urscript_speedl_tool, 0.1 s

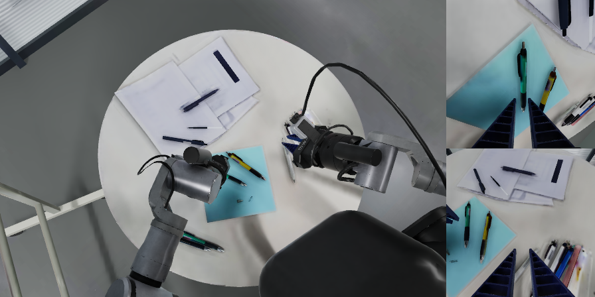R 172 1003 338, -58 69 43, 59 0 81, 21. L -1 1063 251, 21 94 26, 41 -33 85, 21. Camera 1108, 0 95 30, 100 0 0

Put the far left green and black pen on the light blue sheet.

speedl(in_tool([0.000, 0.000, 0.000, 0.00, 0.00, 0.00]), a=5) # right
rq_move(200) # right
speedl(in_tool([0.049, -0.100, -0.140, 0.68, 0.40, 0.07]), a=5) # left
rq_move(202) # left
